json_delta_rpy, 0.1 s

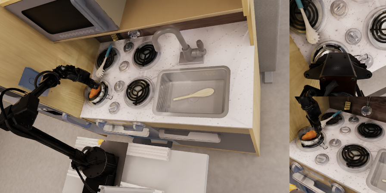R 298 117 146, 15 -10 -98, -49 -87 1, 39. Camera -8 -500 767, 32 48 -81, 17 -87 -46

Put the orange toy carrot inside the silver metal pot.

{"arm": {"position": {"x": 2.3, "y": -0.7, "z": 0.9}, "rotation": {"roll": -0.1, "pitch": 0.1, "yaw": 0.2}, "grip": 0.71}}
